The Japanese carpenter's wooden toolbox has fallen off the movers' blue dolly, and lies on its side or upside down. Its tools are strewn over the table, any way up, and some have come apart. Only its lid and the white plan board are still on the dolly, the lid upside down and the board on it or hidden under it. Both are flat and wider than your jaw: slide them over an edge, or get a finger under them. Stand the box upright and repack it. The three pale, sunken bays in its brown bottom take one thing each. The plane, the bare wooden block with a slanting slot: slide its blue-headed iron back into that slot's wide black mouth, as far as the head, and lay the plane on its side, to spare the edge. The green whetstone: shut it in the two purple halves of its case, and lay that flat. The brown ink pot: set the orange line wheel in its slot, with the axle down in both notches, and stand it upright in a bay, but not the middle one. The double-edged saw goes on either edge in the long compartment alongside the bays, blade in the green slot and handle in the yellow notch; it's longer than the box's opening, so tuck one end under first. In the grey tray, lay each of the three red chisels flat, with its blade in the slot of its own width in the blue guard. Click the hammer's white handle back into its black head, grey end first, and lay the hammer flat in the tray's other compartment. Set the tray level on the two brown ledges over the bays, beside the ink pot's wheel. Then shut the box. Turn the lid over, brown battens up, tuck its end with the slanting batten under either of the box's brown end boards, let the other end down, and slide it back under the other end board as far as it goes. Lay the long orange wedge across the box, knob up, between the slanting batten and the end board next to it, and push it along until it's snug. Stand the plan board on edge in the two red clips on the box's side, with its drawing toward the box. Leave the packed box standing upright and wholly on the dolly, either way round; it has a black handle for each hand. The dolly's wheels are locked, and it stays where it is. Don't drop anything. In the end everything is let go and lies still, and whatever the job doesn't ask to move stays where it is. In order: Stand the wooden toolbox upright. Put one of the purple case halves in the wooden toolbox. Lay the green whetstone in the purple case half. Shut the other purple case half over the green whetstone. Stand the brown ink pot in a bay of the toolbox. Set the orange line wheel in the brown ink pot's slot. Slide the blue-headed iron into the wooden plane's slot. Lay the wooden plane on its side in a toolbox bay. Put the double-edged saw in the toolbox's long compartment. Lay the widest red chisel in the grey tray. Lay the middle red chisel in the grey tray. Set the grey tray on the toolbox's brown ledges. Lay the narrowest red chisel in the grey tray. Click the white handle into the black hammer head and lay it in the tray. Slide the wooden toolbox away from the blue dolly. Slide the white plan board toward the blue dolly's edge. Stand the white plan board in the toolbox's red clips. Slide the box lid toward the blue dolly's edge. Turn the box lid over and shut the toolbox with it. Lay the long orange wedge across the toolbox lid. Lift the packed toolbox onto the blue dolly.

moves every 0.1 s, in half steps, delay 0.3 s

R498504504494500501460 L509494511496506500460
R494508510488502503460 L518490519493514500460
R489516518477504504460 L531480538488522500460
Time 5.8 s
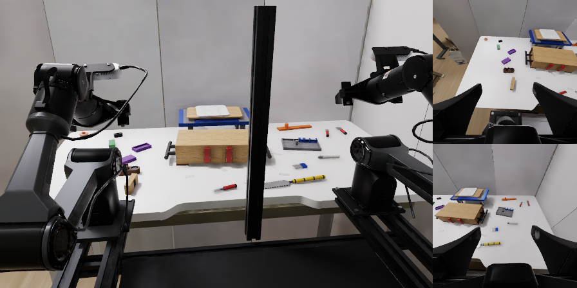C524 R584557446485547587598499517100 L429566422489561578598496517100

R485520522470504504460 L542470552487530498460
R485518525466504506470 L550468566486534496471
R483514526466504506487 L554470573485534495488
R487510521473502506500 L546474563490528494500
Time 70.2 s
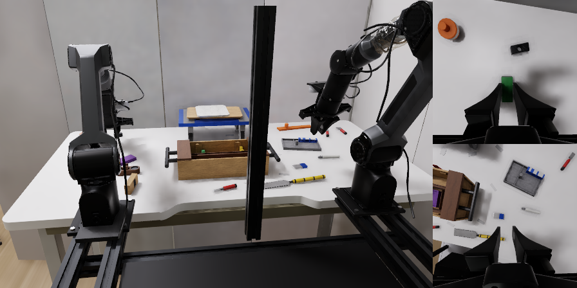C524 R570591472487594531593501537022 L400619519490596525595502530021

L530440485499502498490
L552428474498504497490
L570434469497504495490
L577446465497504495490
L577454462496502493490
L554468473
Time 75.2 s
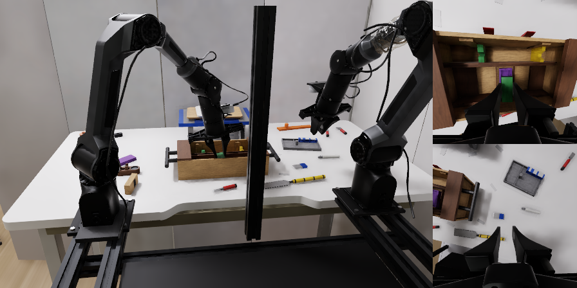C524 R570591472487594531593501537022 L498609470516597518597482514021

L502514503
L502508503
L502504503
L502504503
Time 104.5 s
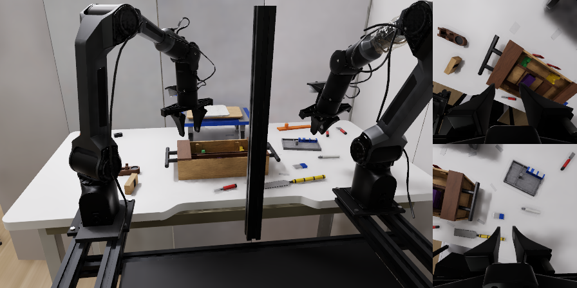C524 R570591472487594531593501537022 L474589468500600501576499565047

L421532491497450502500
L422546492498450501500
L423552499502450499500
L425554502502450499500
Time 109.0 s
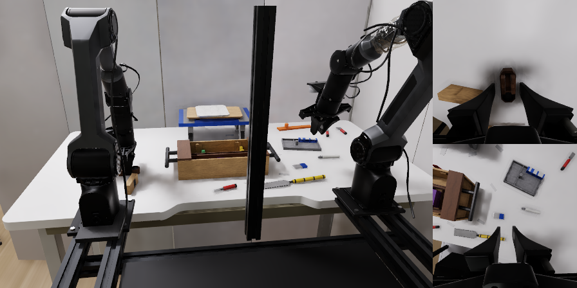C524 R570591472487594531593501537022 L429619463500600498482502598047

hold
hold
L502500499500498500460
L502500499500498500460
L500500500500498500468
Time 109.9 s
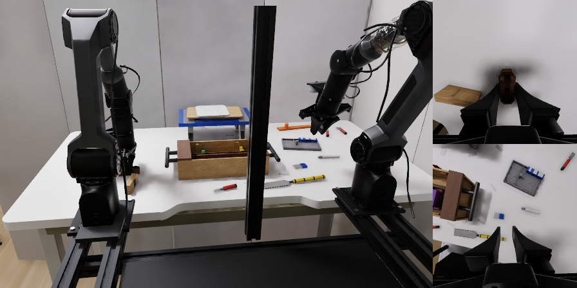C524 R570591472487594531593501537022 L429620463500600498480502598028

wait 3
L502476499
L503454501501502502490
L513422502501510502490
L521400504501520502490
L537384504501534502490
L549378504498544501490
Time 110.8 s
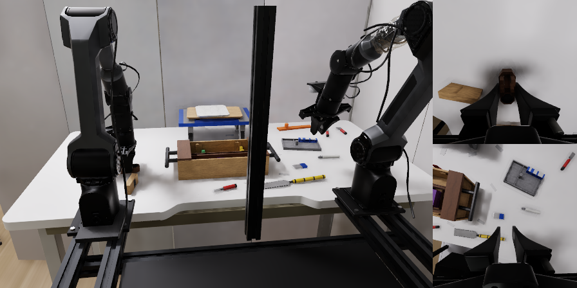C524 R570591472487594531593501537022 L429617463500600499480501598028

L555402503498550501490
L557428502498552501490
L557458502499554503490
L558474504499554503490
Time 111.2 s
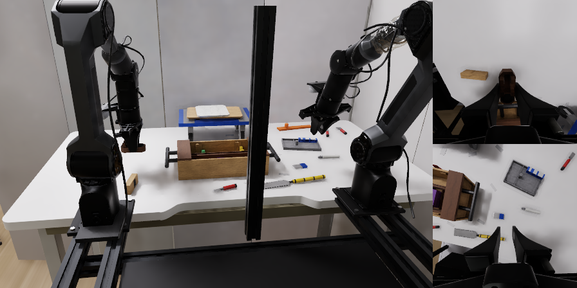C524 R570591472487594531593501537022 L436600465500600500497500600028

L559484505501554502490
L557488506499554503490
L557492506499554503490
L557494506499554503490
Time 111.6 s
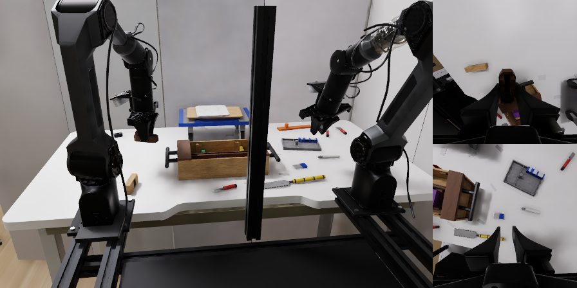C524 R570591472487594531593501537022 L446594465500600500525500597028

L555494507499554503490
L555494507499554503490
L555492507499554503490
L558492508499554503490
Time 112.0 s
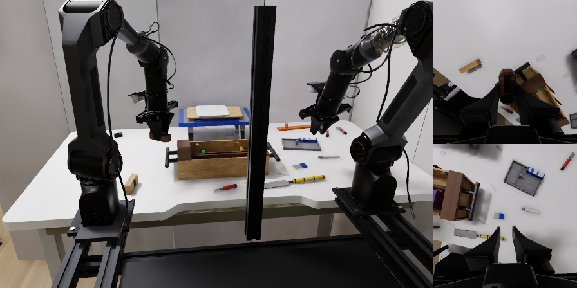C524 R570591472487594531593501537022 L455593467500600500552500585028

L557494506499554503490
L557494506499554503490
L557496506501554502490
L558498508501554502490
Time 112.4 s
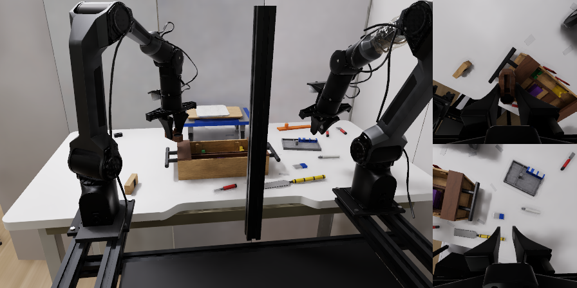C524 R570591472487594531593501537022 L465593468499600500574500567028

L558508508502554503490
L558518508502554503490
L551532505501548502490
L542538505501540502490
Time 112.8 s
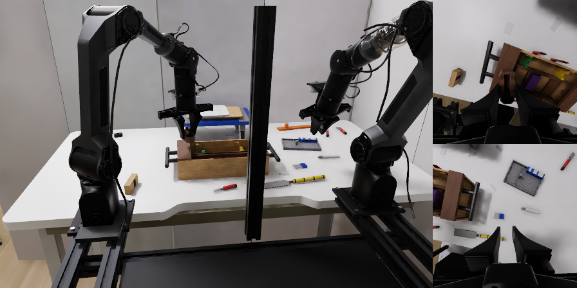C524 R570591472487594531593501537022 L475594470499600500590500543028

L537536508503532501490
L527522510504522500490
L518518508506512499490
L513516506506506499490
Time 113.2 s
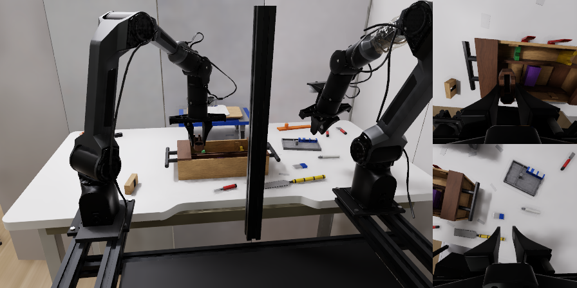C524 R570591472487594531593501537022 L482601469497600498598503520028

L508518502504506500490
L506518499
L504516500
L504514500
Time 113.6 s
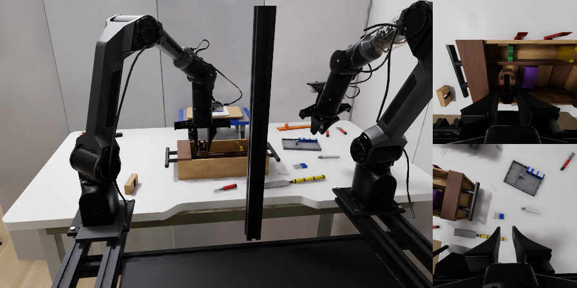C524 R570591472487594531593501537022 L485605469498600499599502514027

L504514500
L504514500
L503508501
L504502502
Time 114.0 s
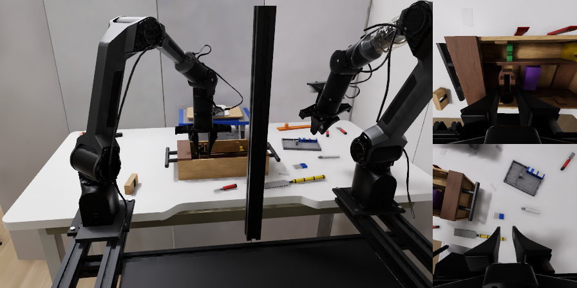C524 R570591472487594531593501537022 L486608469498600499599502513027

L502500503
L502498503
hold
hold
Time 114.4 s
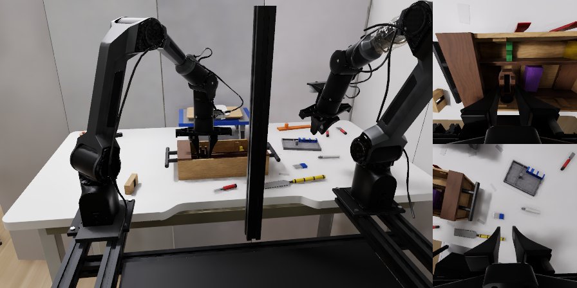C524 R570591472487594531593501537022 L486609468498600499599502512027

hold
hold
hold
hold
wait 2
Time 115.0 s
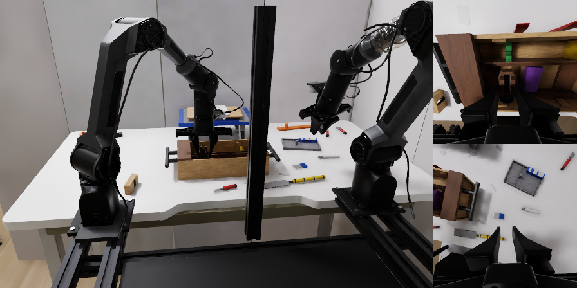C524 R570591472487594531593501537022 L486609468497600500599503512027

hold
L505498501501498497490
L512496500
L509498499
L506500499
L504504502
L503506501
L503508501
L502510499
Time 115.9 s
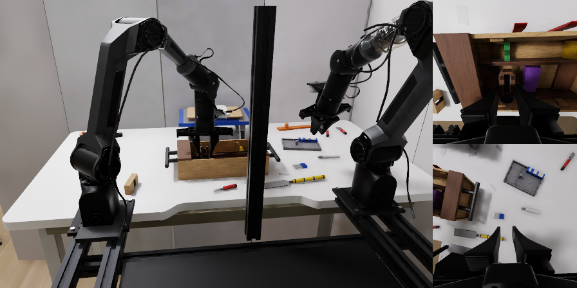C524 R570591472487594531593501537022 L487609468498600501599502512027

L499512498
L499512498
L498516497
L497520495
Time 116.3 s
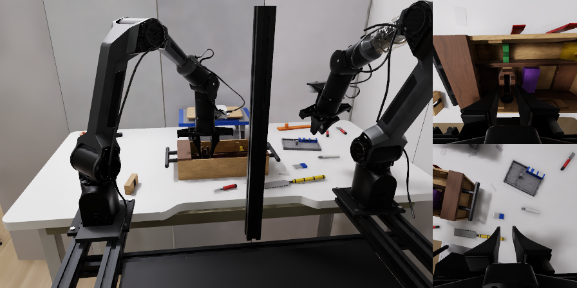C524 R570591472487594531593501537022 L487610469498600501599501512027

L497520495
L498520497
L496522498
L495520496
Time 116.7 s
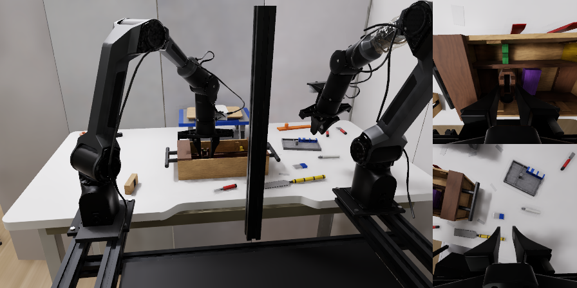C524 R570591472487594531593501537022 L487612469499600502599501512027

L495520496
L496520498
L496518498
L496520498
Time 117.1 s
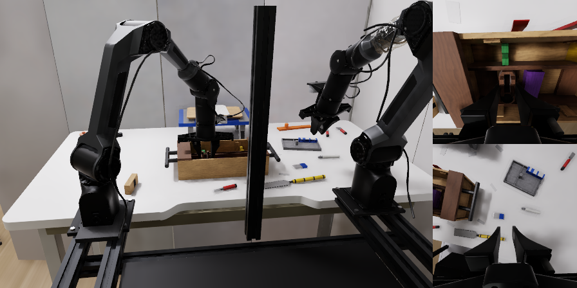C524 R570591472487594531593501537022 L488614469499600502599501512028

L495522496
L494520497
L495514496
L496508498
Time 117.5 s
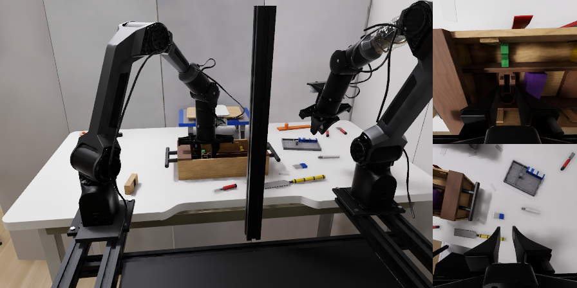C524 R570591472487594531593501537022 L488617469499600502599501512028

L496506498
L496504498
L495504499
L496504498
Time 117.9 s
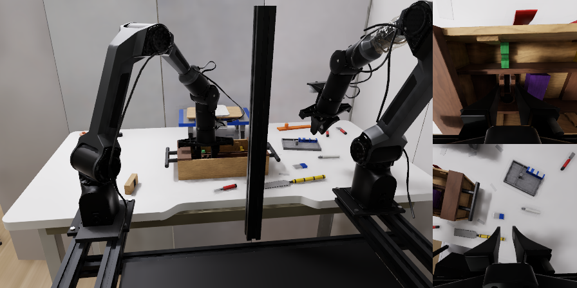C524 R570591472487594531593501537022 L488618469499600501599501512028

L496504498
L496502498
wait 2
L500500500500500500514
L500500500500500500506
hold
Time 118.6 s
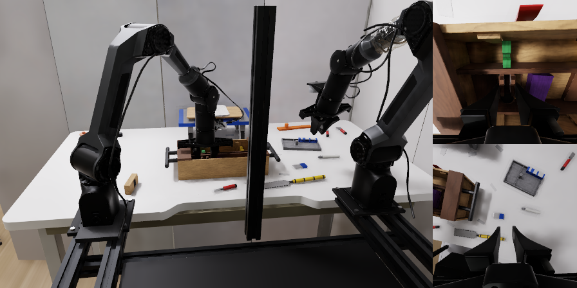C524 R570591472487594531593501537022 L487619469498600501599502512028

hold
hold
hold
hold
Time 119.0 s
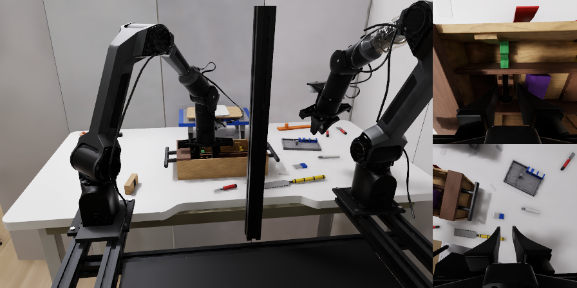C524 R570591472487594531593501537022 L487619469499600501599501512034

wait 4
L500496500
L502490499
L502484499
L502480499
L502470499
L502462499
L505448501
L506438503
L507452505
L506470503
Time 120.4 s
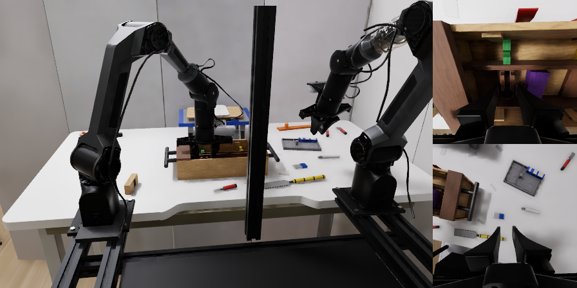C524 R570591472487594531593501537022 L487615468498600500599502512034

L506484503
L505486501
L506486503
L506486503
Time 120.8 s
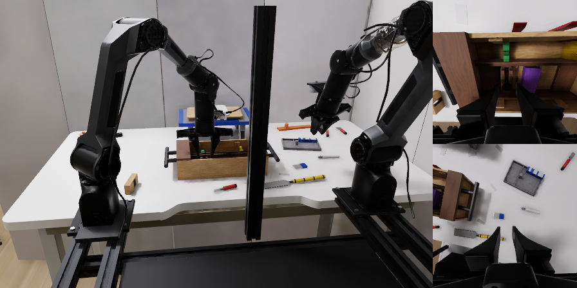C524 R570591472487594531593501537022 L487610468498600500599502512034

L506490503
L505494501
hold
hold
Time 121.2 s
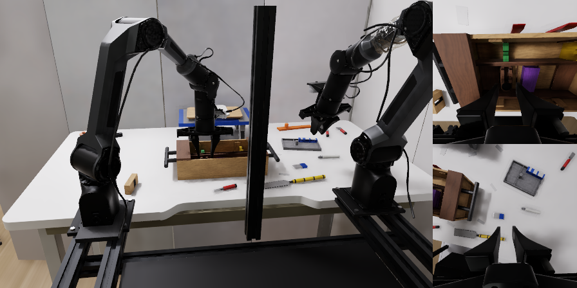C524 R570591472487594531593501537022 L487609469498600501599502512034

hold
hold
L506492515503506498519
L514486529508512498519
L531476545513522495509
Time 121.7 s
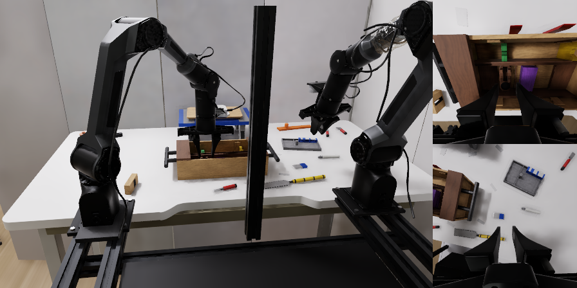C524 R570591472487594531593501537022 L488609469498600501599501512034

L541470555517528493500
L530482540511522496500
L532484539513518495500
L537480543514518492500
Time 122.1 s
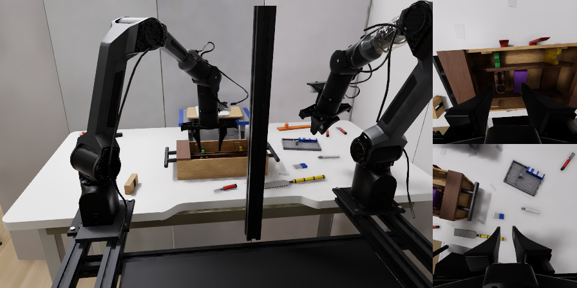C524 R570591472487594531593501537022 L492605474502600507600497506052

L546472552518518487500
L537468564519514484500
L527468574519506482500
L520470583521502481500
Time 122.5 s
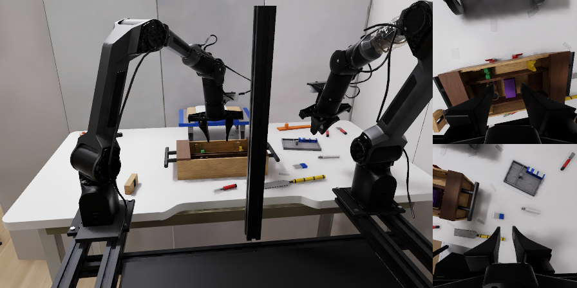C524 R570591472487594531593501537022 L497599481508599514600493495052

L509482564514498485500
L500482564515498487500
L493478571515496487500
L487472586520494486500
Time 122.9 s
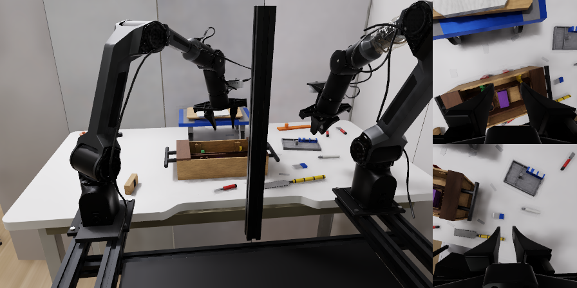C524 R570591472487594531593501537022 L502593492517596524598485490052

L491480568516494488500
L482486564516494491500
L471488570514492492500
L463484579516490491500
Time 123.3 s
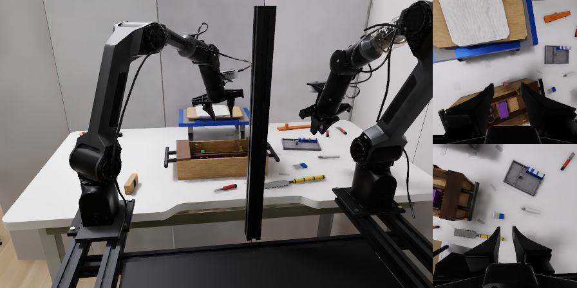C524 R570591472487594531593501537022 L501588502523592532597479490052

L470490564512492493500
L461498557511490496500
L448504558509488499500
L438506561509488499500
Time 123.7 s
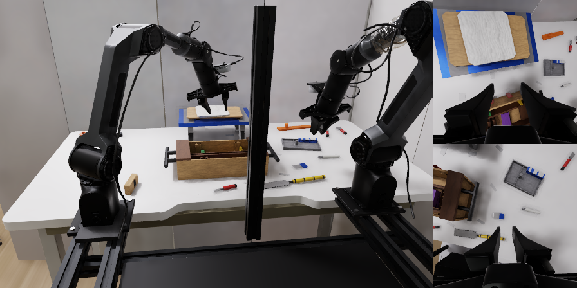C524 R570591472487594531593501537022 L496585512524589539597476493052

L448506551509490499500
L445510548508490502500
L439512550508488502500
L429514553506486503500
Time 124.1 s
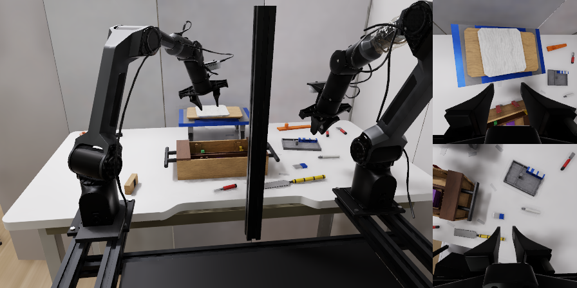C524 R570591472487594531593501537022 L488585519522587543597476499052

L442512543506490503500
L438514541505490504500
L429516541506490506500
L421520543506488506500
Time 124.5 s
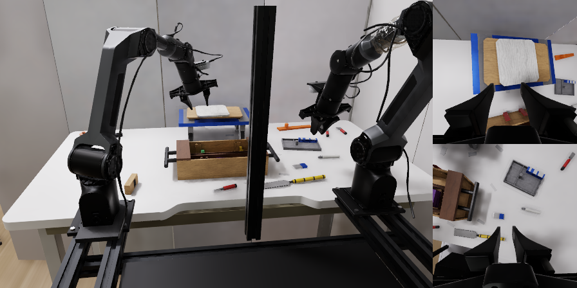C524 R570591472487594531593501537022 L479586525519587546597476505052

L438516536505490504500
L435516535505490504500
L428518535506490506500
L419520535506488506500
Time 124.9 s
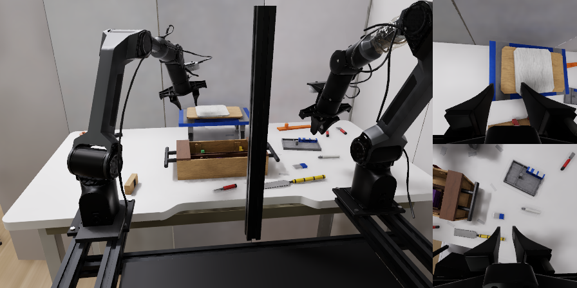C524 R570591472487594531593501537022 L468588529514587547597478512052

L434516529506490506500
L433516527506490506500
L427518529504490507500
L416520530504488507500
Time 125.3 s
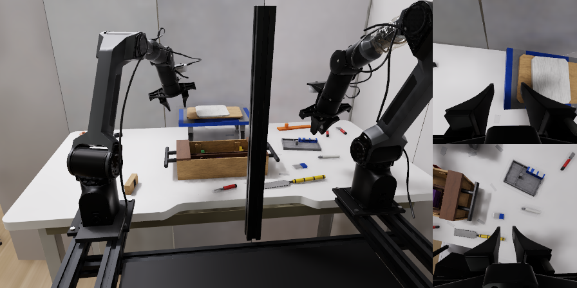C524 R570591472487594531593501537022 L458591533509587548596480518052

L432518526503490505500
L429518521503490505500
L423518519503490505500
L414522520504488507500
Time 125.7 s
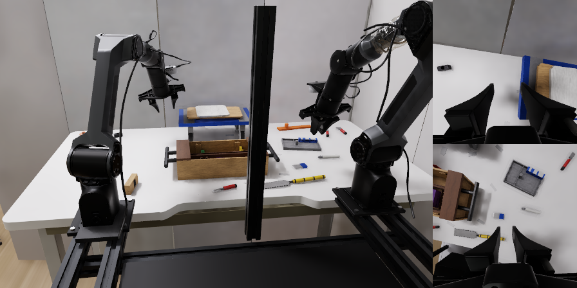C524 R570591472487594531593501537022 L447593536503587549596483524052

L432518519504492507500
L430518515504492507500
L423518515503490505500
L414520515504488507500
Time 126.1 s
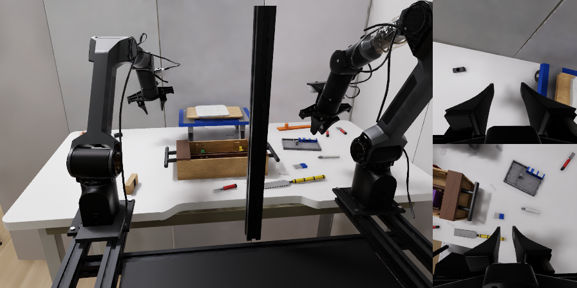C524 R570591472487594531593501537022 L435595537498588548594485530052

L429516513503490505500
L427516510503490505500
L422518508503490505500
L413520506504490507500
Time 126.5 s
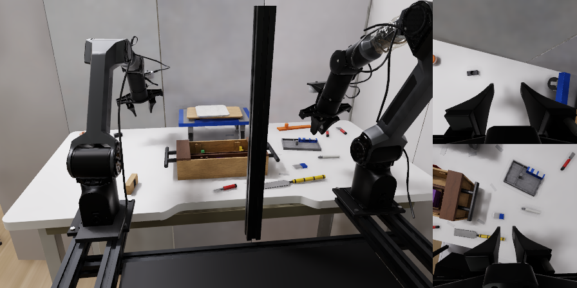C524 R570591472487594531593501537022 L424598538493588547593488536052

L430518506504492507500
L428518503502492508500
L422518501501490506500
L412520500501488506500
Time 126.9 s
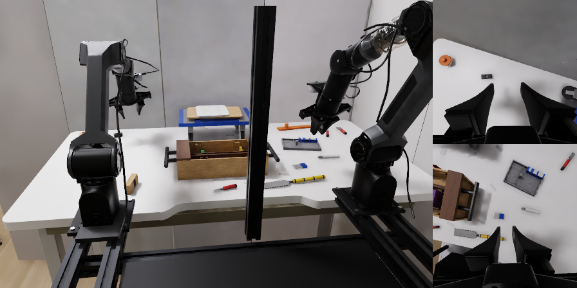C524 R570591472487594531593501537022 L413600538489588547590489542052

L428516500503490505500
L427518494501492506500
L423520494501490506500
L413524493501490506500
